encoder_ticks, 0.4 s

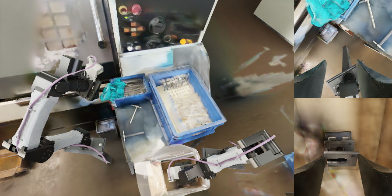R joints 116 91 26 -3 4 11, -99 -186 55, -9 35 -93, 97 26 0, 56. L joints -20 62 88 -81 7 10, 185 317 405, 49 -31 -82, -53 -85 0, 50. Camera -164 41 1043, 48 3 -88, 9 -100 2
3372,3087,2339,2009,2099,2169,56,1825,2756,3050,1125,2130,2165,50

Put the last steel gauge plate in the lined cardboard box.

3375,3078,2346,2002,2096,2169,15,1825,2756,3050,1125,2130,2165,50
